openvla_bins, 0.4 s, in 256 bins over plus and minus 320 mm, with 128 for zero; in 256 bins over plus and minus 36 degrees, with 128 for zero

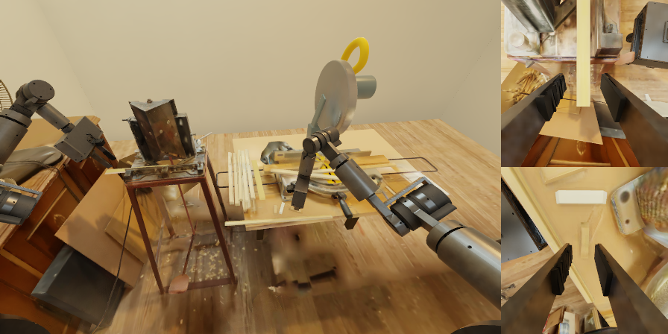R 192 154 886, 0 75 67, 32 -63 71, 26. L -559 -23 861, 41 64 65, 14 66 -74, 42. Base. Camera 747, 0 -75 -66

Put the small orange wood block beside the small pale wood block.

129 123 120 129 128 127 70 128 128 128 128 128 128 113 128 128 128
